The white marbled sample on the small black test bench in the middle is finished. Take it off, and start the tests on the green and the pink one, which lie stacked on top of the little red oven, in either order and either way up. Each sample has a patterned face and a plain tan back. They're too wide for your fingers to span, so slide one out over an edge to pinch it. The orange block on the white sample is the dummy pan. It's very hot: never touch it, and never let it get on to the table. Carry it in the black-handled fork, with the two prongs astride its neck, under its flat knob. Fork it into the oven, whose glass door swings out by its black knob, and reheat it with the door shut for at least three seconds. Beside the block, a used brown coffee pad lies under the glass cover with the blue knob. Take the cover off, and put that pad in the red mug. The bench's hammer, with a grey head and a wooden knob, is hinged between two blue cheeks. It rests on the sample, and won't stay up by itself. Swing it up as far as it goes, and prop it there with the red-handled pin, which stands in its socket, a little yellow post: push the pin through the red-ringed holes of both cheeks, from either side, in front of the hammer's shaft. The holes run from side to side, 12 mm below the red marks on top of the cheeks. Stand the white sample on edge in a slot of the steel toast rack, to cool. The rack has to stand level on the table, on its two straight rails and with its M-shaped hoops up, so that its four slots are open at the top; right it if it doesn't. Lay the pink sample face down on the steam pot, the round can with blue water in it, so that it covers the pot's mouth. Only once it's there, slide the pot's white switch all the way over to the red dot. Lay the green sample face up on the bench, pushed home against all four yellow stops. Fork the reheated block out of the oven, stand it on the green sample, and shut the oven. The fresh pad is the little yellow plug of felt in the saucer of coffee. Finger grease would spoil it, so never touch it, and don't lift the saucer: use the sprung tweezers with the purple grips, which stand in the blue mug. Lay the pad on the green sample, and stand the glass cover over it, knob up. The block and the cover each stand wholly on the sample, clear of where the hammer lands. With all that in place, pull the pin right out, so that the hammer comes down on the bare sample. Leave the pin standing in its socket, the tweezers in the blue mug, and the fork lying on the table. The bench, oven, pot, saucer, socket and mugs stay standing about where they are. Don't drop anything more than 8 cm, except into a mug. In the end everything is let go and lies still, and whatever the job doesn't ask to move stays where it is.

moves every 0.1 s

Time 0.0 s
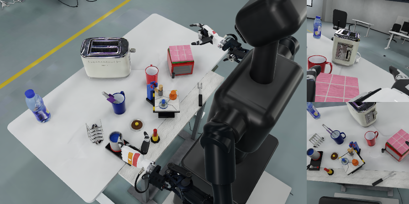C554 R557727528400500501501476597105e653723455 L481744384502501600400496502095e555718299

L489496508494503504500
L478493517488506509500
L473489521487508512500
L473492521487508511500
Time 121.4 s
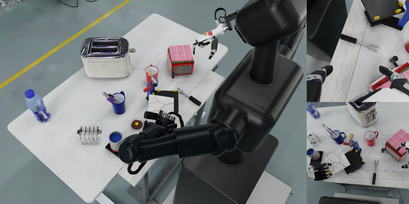C554 R567733495473576441409500541074e660669485 L511749414504512599480597489009e488673333

L477488481501499513494
L477492480500499513494
L472492479501499515494
L477494482500499512494
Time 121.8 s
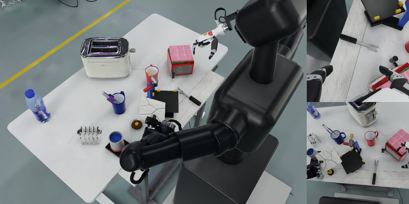C554 R567733495473576441409500541074e660669485 L501746406501511599462592490009e490668325

L476494483500498512494e504491489
L472493483501499515494e505492488
L476492488501499513494
L475494487500498513494
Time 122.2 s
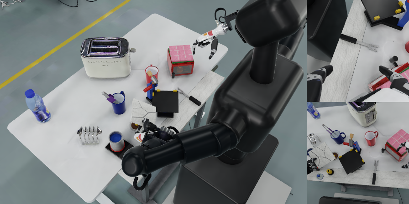C554 R567733495473576441409500541074e660669485 L491744401498510599445583491009e491666320

L471496485500499515494
L475497487500499512494
L474497489500498512494
L469496489501498515494
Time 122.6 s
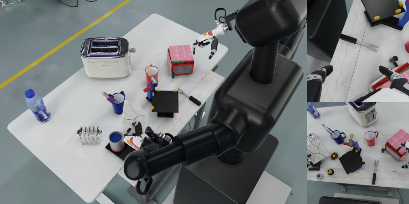C554 R567733495473576441409500541074e660669485 L480742396495509599429570490009e493666318

L475498490500499512494
L475499491500499512494e503508491
L469498492500499515494e503512491
L475505487498498511494
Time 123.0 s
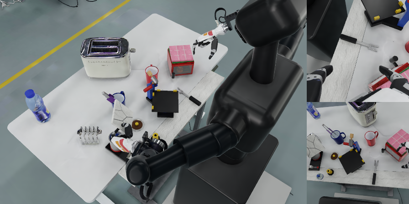C554 R567733495473576441409500541074e660669485 L468740393493507600417555490009e493669315

L475504490499498511494
L468499495500499515494
L475507491498498511494
L476509493498498510494
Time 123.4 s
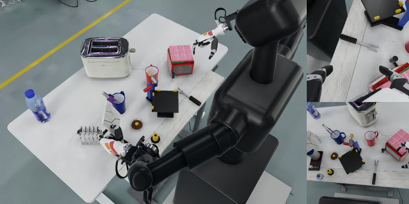C554 R567733495473576441409500541074e660669485 L456739392490504599408538489009e494675313

L471506497499499513494
L475507495499499511494
L476510497499499510494
L470508501500499512494
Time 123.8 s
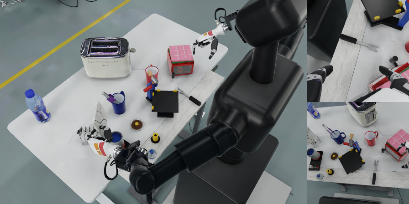C554 R567733495473576441409500541074e660669485 L444739392488502599403520488009e495683314

L473508502499499511494
L479512503499499509494
L480511505500500509494
L484513504500500507494
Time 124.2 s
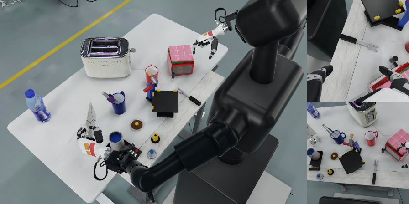C554 R567733495473576441409500541074e660669485 L433741393488500599401505488009e496692318

L487512503500500505494
L492509503500500503494
L497509502
L500509501e508516500
